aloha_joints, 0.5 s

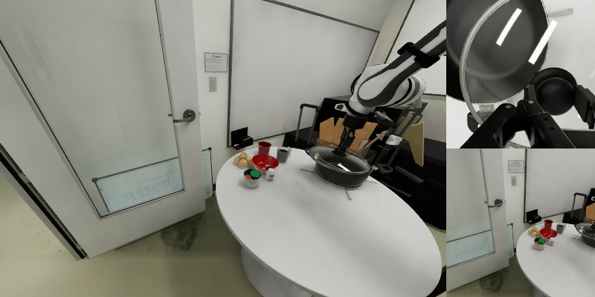R joints -7 38 -8 -112 12 150 -45, 594 -152 216, 1 -1 -100, -39 92 -1, 45. Camera 410 657 537, 72 -51 -47, -57 -82 1
[-0.114, 0.657, -0.134, -1.951, 0.208, 2.615, -0.779, 0.50]

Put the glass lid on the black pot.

[-0.239, 0.701, -0.149, -1.836, 0.208, 2.519, -0.900, 0.06]
